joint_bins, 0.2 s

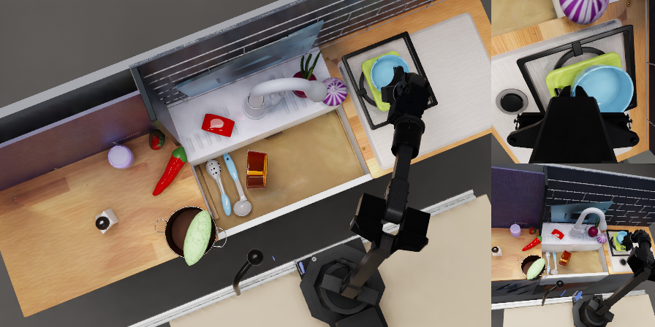R joints -40 18 11 10 47 -121, 307 -229 58, 20 -5 -98, 94 -26 20, 5. Camera 189 117 1278, 8 -2 -100, -37 -93 -1

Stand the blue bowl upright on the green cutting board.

128 128 127 127 128 131 0
